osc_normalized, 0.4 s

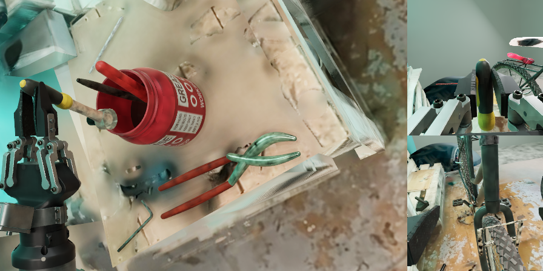R 423 -333 230, 92 26 -28, 26 -97 -3, 100. L 529 400 318, 99 -1 13, -1 -100 -4, 16. Camera 457 -8 689, 5 47 -88, 1 -88 -47

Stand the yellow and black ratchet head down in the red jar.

[0.000, 0.000, 0.000, 0.000, 0.000, 0.000, -1.00, 0.029, -0.052, -0.019, -0.030, -0.070, 0.058, 1.00]
